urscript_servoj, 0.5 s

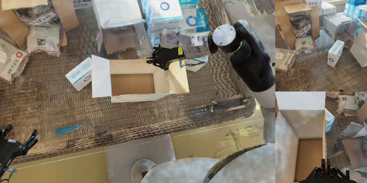R joints 60 36 -47 -99 22 51 62, 440 12 229, 13 73 -67, 99 -9 9, 3. L joints 78 35 -84 -126 -57 32 -49, 253 443 228, 76 -28 -58, -35 -94 0, 69. Camera 187 171 855, 23 -15 -96, -15 -98 12
servoj([1.0481, 0.6331, -0.8127, -1.7258, 0.3779, 0.8876, 1.0876]) # right
rq_move(245) # right
servoj([1.3666, 0.6070, -1.4670, -2.2036, -0.9919, 0.5505, -0.8636]) # left
rq_move(0) # left

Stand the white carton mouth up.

servoj([1.0591, 0.5811, -0.8614, -1.6337, 0.3821, 0.9266, 1.0781]) # right
rq_move(255) # right
